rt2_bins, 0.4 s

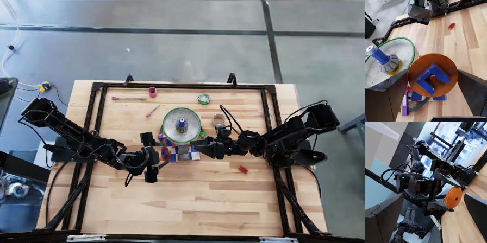R -52 -43 249, 0 99 13, 51 11 -85, 79. L -67 73 185, 31 -79 -52, -93 -13 -36, 62. Camera -314 6 1024, 42 0 -91, 1 -100 1

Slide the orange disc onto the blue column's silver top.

0 120 131 131 130 142 122 1 126 118 143 102 118 129 188
